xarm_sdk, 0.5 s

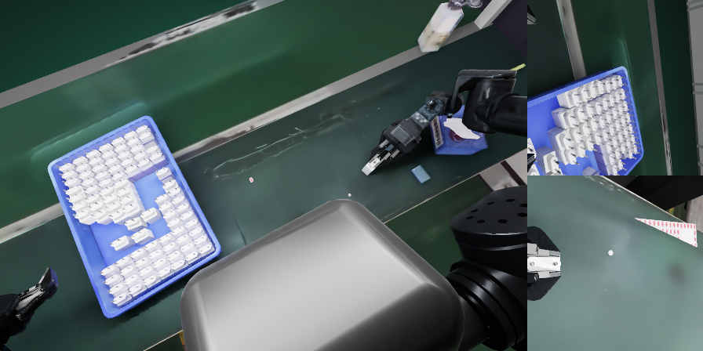R 248 -414 67, -14 55 -82, 97 25 0, 14. L 345 433 220, 76 -23 -61, -28 -96 1, 107. Camera 129 8 841, 28 -14 -95, -46 -89 0
right.set_servo_cartesian([247.5, -414.4, 67.1, 180.0, -34.9, 104.6])
right.set_gripper_position(112)
left.set_servo_cartesian([344.5, 433.2, 220.3, 178.6, -52.3, -15.2])
left.set_gripper_position(850)

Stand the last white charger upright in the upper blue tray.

right.set_servo_cartesian([257.5, -355.8, 118.1, 180.1, -34.8, 103.9])
right.set_gripper_position(0)
left.set_servo_cartesian([344.6, 433.1, 220.4, 178.7, -52.2, -15.2])
